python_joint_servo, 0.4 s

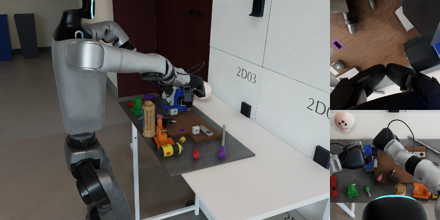R joints -81 -9 102 48 -5 13 5, 389 25 66, 5 -24 -97, 56 81 -17, 0, tips -13 83 122, -12 91 121, -50 44 58. L joints -79 55 -128 14 39 14 56, 355 145 83, 59 2 -81, 1 -100 -2, 9, tips 6 76 120, 9 92 126, 46 41 54. Camera -90 -920 514, 34 85 -40, 93 -37 1
right.servo_j([-1.408, -0.159, 1.788, 0.835, -0.094, 0.222, 0.081])
right.gripper.move(0.000)
right.move_thumb(-0.013, 0.083, 0.122)
right.move_index(-0.012, 0.091, 0.121)
right.move_middle(-0.050, 0.044, 0.058)
left.servo_j([-1.383, 0.963, -2.227, 0.251, 0.684, 0.246, 0.977])
left.gripper.move(0.009)
left.move_thumb(0.006, 0.076, 0.120)
left.move_index(0.009, 0.092, 0.126)
left.move_middle(0.046, 0.041, 0.054)

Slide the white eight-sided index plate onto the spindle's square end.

right.move_thumb(-0.013, 0.084, 0.122)
left.servo_j([-1.380, 0.958, -2.216, 0.231, 0.680, 0.267, 0.948])
left.gripper.move(0.000)
